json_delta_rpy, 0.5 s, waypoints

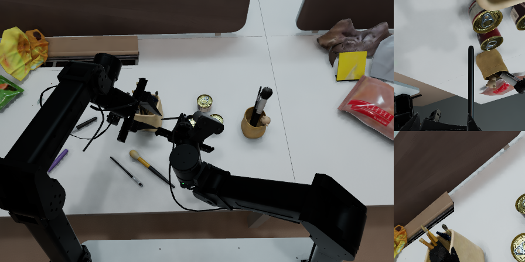R 363 41 194, 98 13 -15, -1 -73 -68, 6. L 362 114 182, -3 -66 -75, 92 -31 24, 36. Camera -10 7 849, 45 0 -89, -1 -100 0

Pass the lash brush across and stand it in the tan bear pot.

{"right": {"position": {"x": 40.9, "y": -140.6, "z": 13.5}, "rotation": {"roll": -28.2, "pitch": 12.6, "yaw": 12.7}, "grip": 0.00}, "left": {"position": {"x": -65.3, "y": 14.5, "z": -90.5}, "rotation": {"roll": 24.7, "pitch": -2.4, "yaw": -9.6}, "grip": 0.43}}
